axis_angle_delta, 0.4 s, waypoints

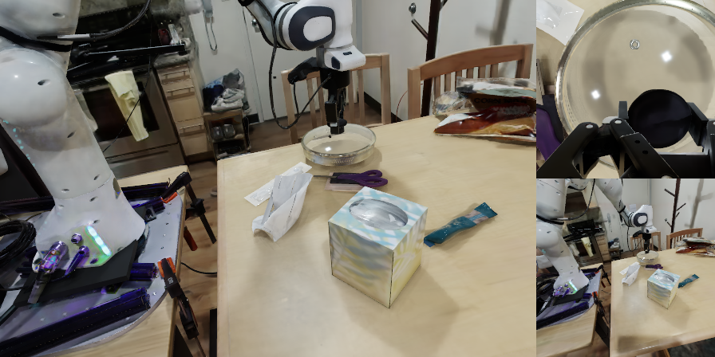R 583 212 89, -1 0 -100, 53 85 -1, 56. Camera 316 -590 478, 5 85 -53, 97 -17 -17

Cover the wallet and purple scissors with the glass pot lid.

position: -1.5 -7.2 1.6; rotation: 0.46 -0.87 -0.19 0.8; gripper: 1.5
